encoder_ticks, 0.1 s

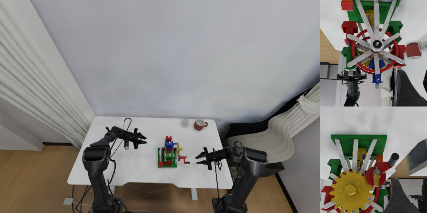R joints -17 118 -46 59 59 24, 272 -218 155, -1 76 -64, -100 -2 -1, 29. L joints 4 114 -67 -62 61 -56, 377 155 233, 10 -77 -64, 99 13 0, 23. Camera -63 62 1103, 66 -1 -75, 1 -100 2
1854,3393,1524,2719,2723,2324,29,2098,3346,1284,1347,2738,1415,23

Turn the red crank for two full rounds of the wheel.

done
